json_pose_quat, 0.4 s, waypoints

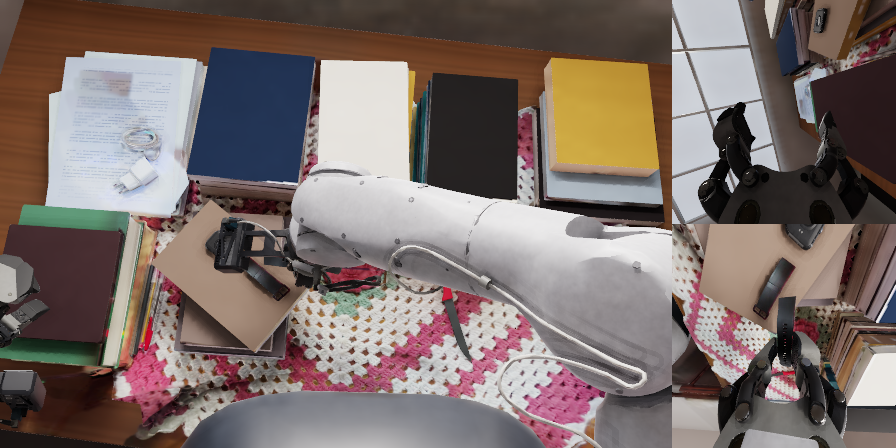R 389 68 148, 1 22 -98, 100 -4 0, 19. L 310 386 265, 77 -54 -34, -28 19 -94, 95. Camera 188 6 1001, 29 2 -96, 6 -100 0
{"right": {"position": [0.389, 0.068, 0.148], "rotation": [0.076, -0.717, -0.689, -0.080], "gripper": 0.019}, "left": {"position": [0.310, 0.386, 0.265], "rotation": [0.263, -0.379, 0.726, -0.510], "gripper": 0.095}}

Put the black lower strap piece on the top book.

{"right": {"position": [0.347, 0.164, 0.139], "rotation": [0.053, -0.857, -0.506, -0.086], "gripper": 0.009}}
